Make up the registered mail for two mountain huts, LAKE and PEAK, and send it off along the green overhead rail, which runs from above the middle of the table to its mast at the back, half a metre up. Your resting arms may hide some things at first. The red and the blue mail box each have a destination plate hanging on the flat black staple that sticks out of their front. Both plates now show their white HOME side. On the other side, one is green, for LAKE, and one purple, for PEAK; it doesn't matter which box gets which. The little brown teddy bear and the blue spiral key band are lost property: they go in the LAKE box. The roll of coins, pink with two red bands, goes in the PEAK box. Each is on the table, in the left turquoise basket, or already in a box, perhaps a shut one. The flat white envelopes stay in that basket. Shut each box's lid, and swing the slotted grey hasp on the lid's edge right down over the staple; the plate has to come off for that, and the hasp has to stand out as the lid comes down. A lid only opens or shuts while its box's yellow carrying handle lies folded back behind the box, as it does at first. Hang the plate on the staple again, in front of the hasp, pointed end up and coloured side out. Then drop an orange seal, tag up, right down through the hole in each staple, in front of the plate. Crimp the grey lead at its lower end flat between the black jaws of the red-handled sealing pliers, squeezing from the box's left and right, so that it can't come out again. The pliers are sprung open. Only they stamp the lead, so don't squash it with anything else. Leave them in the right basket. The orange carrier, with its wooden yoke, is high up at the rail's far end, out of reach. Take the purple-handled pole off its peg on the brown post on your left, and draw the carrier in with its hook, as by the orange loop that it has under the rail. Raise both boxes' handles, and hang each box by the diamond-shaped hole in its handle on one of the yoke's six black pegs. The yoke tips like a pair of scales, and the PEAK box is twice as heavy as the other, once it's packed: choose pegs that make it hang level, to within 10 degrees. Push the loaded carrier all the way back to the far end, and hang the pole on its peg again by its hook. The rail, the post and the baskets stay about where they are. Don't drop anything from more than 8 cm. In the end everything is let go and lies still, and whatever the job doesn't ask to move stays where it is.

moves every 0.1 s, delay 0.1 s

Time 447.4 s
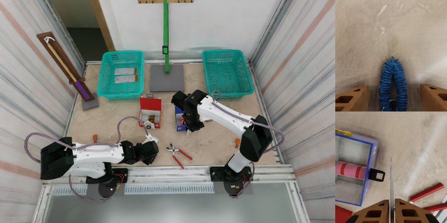C561 R528707342510599501555495416003 L474737321521591536585502447049

R505489493493427497500 L498502499
R503489495493422498500 L498502499
R503489495493419498500 L498502499
R502489496493418498500 L498501499
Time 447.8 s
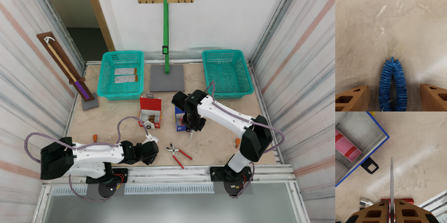C561 R529707342512599501592490463003 L474737321521591536585502447049

R502489496493418498500 L498501499
R501489496493417499500 L498501499
R501489497493417499500 L498501499
R500489497493417499500 L498502499
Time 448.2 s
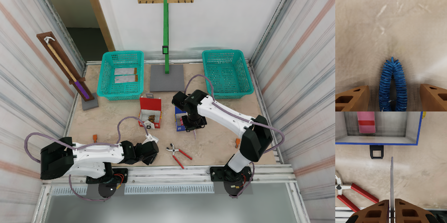C561 R530707341512599501588489546003 L474737321521591536585502447049

R500489497493417499500 L498501499
R500489497493417499500 L498501499
R499489497493417499500 L498501499
R499489498493417499500 L498501499
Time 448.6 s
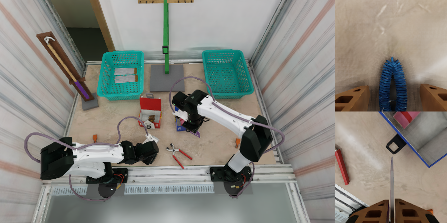C561 R530707341512599501542494591003 L474737321521591536585502447049

R499489498493417499500 L498501499
R506478505500440506500 L498501498
R513468512505464513500 L498501498
R513467512507482514500 L498501499
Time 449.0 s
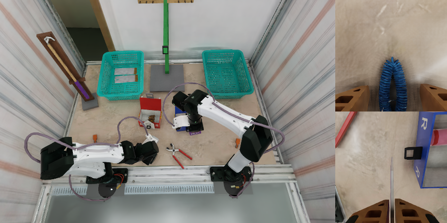C561 R533704344507600504482498598003 L474737321521591536585502447049

R515463514509491517500 L498501499
R512464514509495519500 L498501499
R506470511507496518500 L498501499
R507465516509498520500 L498501499
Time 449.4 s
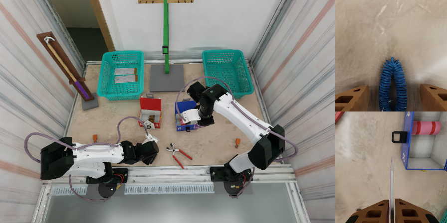C561 R540697348496600508484491598003 L474737321521591536585502447049

R506460518511498522500 L498501499
R502464516510497520500 L498501499
R500463523511497519500 L498501499
R496464528511496517500 L498501499
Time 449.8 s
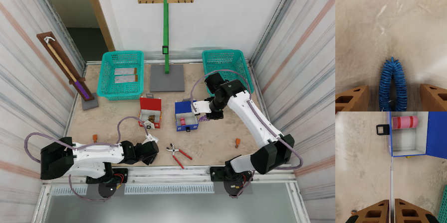C561 R545690353483598513491485598003 L474737321521591536585502447049

R495465531510496517500 L498501498
R493473538507496512500 L498501498
R487480540504494508500 L498501499
R484483543503494506500 L498501499
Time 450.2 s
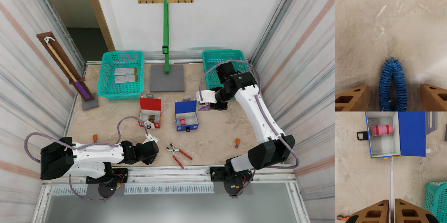C561 R544683367472594520493478597003 L474737321521591536585502447049

R483487542503495505500 L498501499
R483489540503496504500 L498501499
R481490537503496504500 L498501499
R475496531502496503500 L498501499
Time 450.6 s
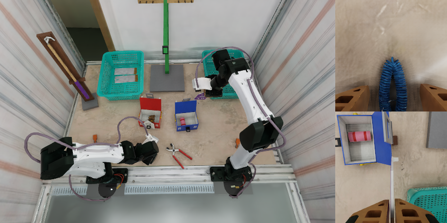C561 R541682380471594521493477597003 L474737321521591536585502447049

R470500523501496503500 L498501499
R470503516500497503500 L498501499
R473500510501497503500 L498501499
R476499504501499503500 L498501499
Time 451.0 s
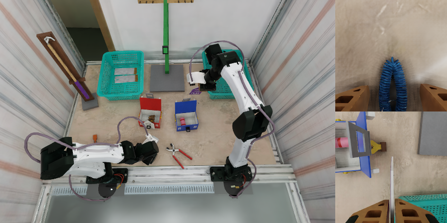C561 R535685387471594518491478597003 L474737321521591536585502447049

R478497501502499503500 L498501499
R478497500502499503500 L498501498
R479499501502499503500 L498501498
R481501502 L498501499
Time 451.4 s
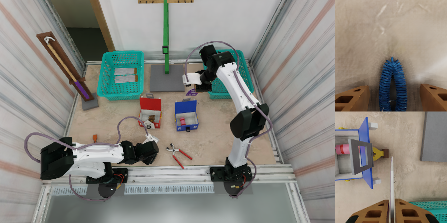C561 R531686385470594516490480598003 L474737321521591536585502447049

R482502503502500502500 L498501499
R482503504 L498501499
R483504504 L498501499
R485504504 L498501499
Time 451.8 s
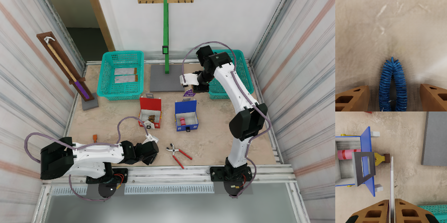C561 R528686385470594516491481598003 L474737321521591536585502447049

R488503505 L498501499
R490502505 L498501499
R492501505 L498501499
R492501505 L498501499
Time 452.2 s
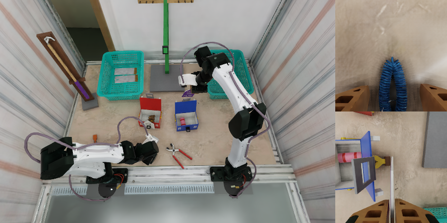C561 R527687385469594516491481598003 L474737321521591536585502447049

R492501505 L498501499
R492501504 L498501499
R493501504 L498501498
R496501503 L498501498
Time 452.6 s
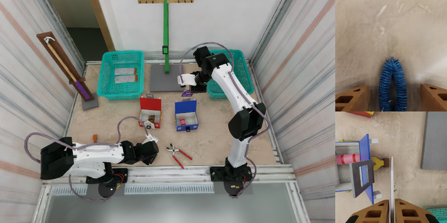C561 R525687385468593517490479597003 L474737321521591536585502447049

R499500503 L498501499
L498501499
L498501499
L498501499
